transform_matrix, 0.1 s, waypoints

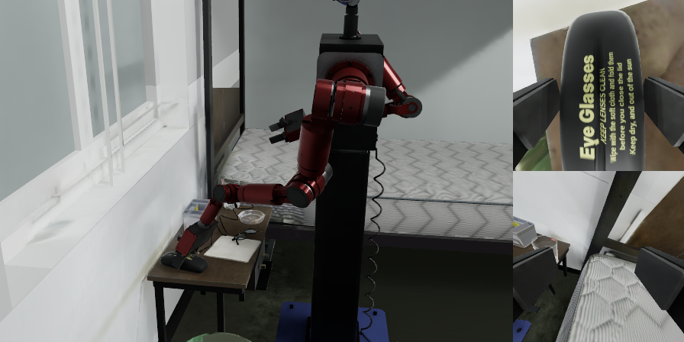R 282 -433 269, 92 -1 -40, 12 -95 30, 78. L 500 227 28, 48 -4 -88, -26 -96 -10, 74. Camera 47 1768 913, 13 -93 -34, -99 -14 0
right matrix: 0.378 0.115 0.919 0.282 0.317 -0.948 -0.012 -0.433 0.870 0.296 -0.395 0.269; gripper: 0.078
left matrix: 0.837 -0.257 0.482 0.500 -0.274 -0.961 -0.037 0.227 0.473 -0.101 -0.875 0.028; gripper: 0.074

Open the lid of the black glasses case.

left matrix: 0.833 -0.258 0.490 0.496 -0.260 -0.963 -0.065 0.229 0.489 -0.073 -0.869 0.034; gripper: 0.078
